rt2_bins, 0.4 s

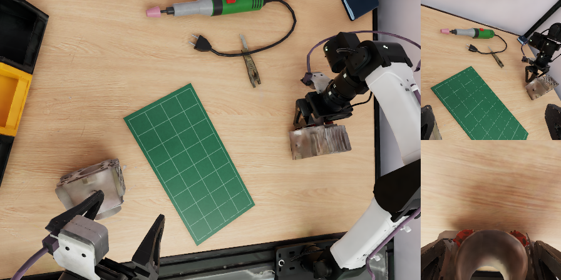R 353 -303 40, -44 -6 -90, 15 -99 0, 79. L 212 171 267, 75 -55 -37, -32 -78 54, 93. Camera 306 207 714, 0 -33 -94, -2 -94 33

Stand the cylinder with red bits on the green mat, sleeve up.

0 128 128 128 128 128 128 72 128 128 128 128 128 128 0
